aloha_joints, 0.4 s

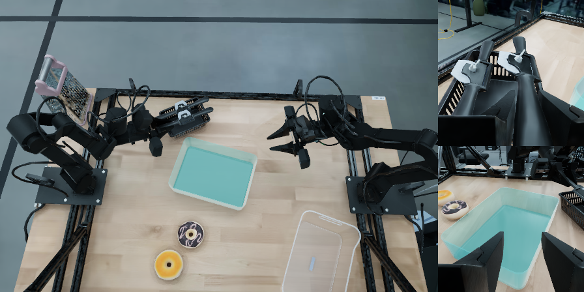R joints -38 72 25 24 -48 -17, 103 -131 170, -19 95 -26, 98 19 -2, 31. L joints 48 87 6 63 20 1, 198 195 87, 42 -85 -30, -88 -47 9, 19. Camera -298 21 1029, 41 1 -91, 3 -100 1
[0.840, 1.526, 0.113, 1.098, 0.350, 0.019, 0.23, -0.656, 1.264, 0.442, 0.419, -0.843, -0.294, 0.39]

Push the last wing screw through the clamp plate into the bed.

[0.840, 1.581, 0.114, 1.149, 0.346, 0.026, 0.00, -0.654, 1.263, 0.456, 0.397, -0.839, -0.300, 0.37]
